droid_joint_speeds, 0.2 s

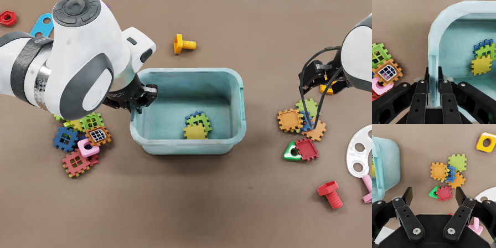R joints 3 -3 6 -121 15 120 -8, 525 -265 168, 0 22 -98, 19 -96 -22, 78. L joints -20 4 -12 -124 -7 131 -28, 489 129 101, 1 -12 -99, 7 -99 12, 14. Camera 150 0 856, 38 2 -93, 6 -100 1

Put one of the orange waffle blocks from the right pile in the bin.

[-0.03, 0.00, -0.03, 0.00, 0.00, -0.02, -0.06, 0.12, 0.00, 0.00, 0.00, 0.00, 0.00, 0.00, 0.00, 1.00]
